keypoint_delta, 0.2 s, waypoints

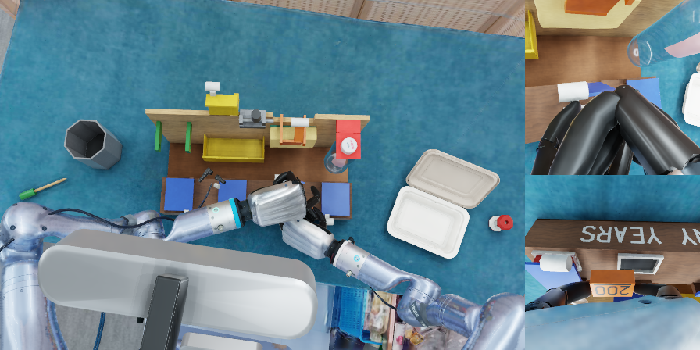R 90 1002 97, 7 84 53, -100 5 4, 44, tips -18 90 122, -34 122 145, -35 76 91, -47 74 74, -60 69 60. L 70 922 136, 36 86 36, 93 -33 -13, 59, tips 12 86 131, 30 131 150, 31 83 91, 43 85 73, 56 79 58. Camera 1107, 0 98 17, 100 0 0

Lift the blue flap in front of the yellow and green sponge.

R473516514487498503521498501t500500500i500500500 L499500501505498498497501500t500501499i500499500
